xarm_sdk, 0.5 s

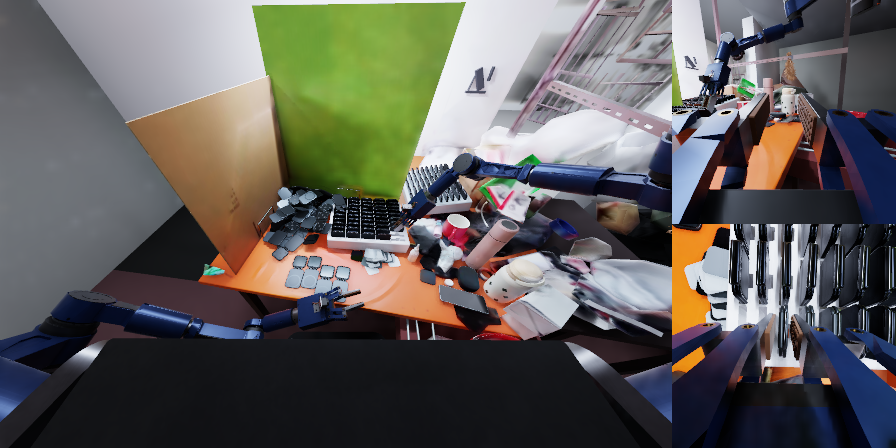R 569 -262 82, 0 43 -90, 100 -8 -4, 16. L 241 -63 122, 18 -96 23, -98 -19 0, 30. Base. Camera 21 -1 682, 68 1 -73, 1 -100 0
right.set_servo_cartesian([568.7, -261.8, 82.2, -177.5, -25.3, 84.3])
right.set_gripper_position(180)
left.set_servo_cartesian([241.3, -63.1, 122.3, 0.2, -77.0, 100.7])
left.set_gripper_position(333)
base.move(0.0, 0.0, 0.0)

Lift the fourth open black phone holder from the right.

right.set_servo_cartesian([539.1, -257.3, 149.2, -177.1, -25.2, 84.0])
right.set_gripper_position(0)
left.set_servo_cartesian([241.5, -62.8, 122.0, 0.0, -77.0, 101.0])
left.set_gripper_position(343)
base.move(0.0, 0.0, 0.1)
